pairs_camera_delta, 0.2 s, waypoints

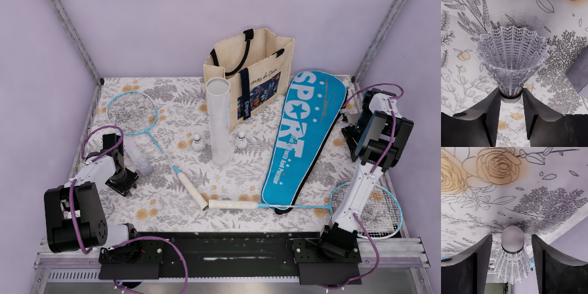R 523 31 1071, 5 65 76, 98 -17 9, 49. L -316 149 1000, -18 39 91, 51 -75 42, 25. Camera 961, -2 -51 -86

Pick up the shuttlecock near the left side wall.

R: position x=+0 y=+0 z=+0 rotation rx=+0.0 ry=-0.1 rz=+0.0 grip=-1 | L: position x=-2 y=+10 z=+0 rotation rx=-1.1 ry=-1.5 rz=+0.5 grip=-25
